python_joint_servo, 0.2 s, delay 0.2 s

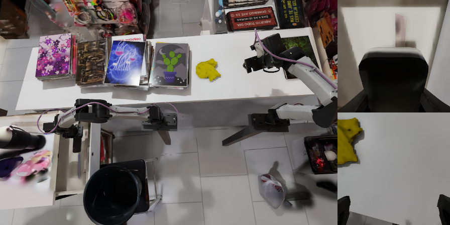R joints 29 69 61 -54 5 8, 258 -182 200, 45 15 -88, 34 -94 1, 89. L joints 98 145 108 -44 -5 92, -88 816 -36, -12 17 -98, 10 -98 -18, 42. Camera -250 195 1048, 27 6 -96, 2 -100 -5
right.servo_j([0.511, 1.196, 1.058, -0.947, 0.089, 0.146])
right.gripper.move(0.089)
left.servo_j([1.711, 2.523, 1.893, -0.759, -0.092, 1.612])
left.gripper.move(0.042)

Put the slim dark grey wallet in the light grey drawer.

right.gripper.move(0.090)
left.servo_j([1.723, 2.641, 1.892, -0.563, -0.082, 1.624])
left.gripper.move(0.031)
